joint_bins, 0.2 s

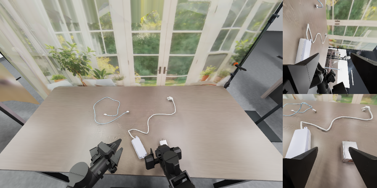R joints 24 86 18 37 6 4, 328 -93 45, 82 25 -52, 30 -95 0, 72. L joints -10 64 7 50 24 -92, 295 98 150, 82 -56 -12, 14 0 99, 72. Camera 92 -4 693, 72 2 -70, 4 -100 1

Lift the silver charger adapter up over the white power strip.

125 127 126 129 127 128 192 128 128 128 128 128 128 214
